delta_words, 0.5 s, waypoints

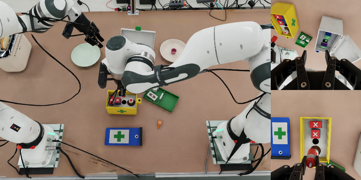R -60 843 406, 1 100 -3, 2 3 100, 23. L -182 775 656, 56 81 -18, 1 21 98, 50. Camera 1070, 0 90 44, 100 0 0

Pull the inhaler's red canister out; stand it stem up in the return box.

R left 1 down 48 away 3 tipaway 2 cw 1 tipleft 1 close 22 L right 79 down 47 away 17 tipaway 7 cw 4 tipleft 18 open 1
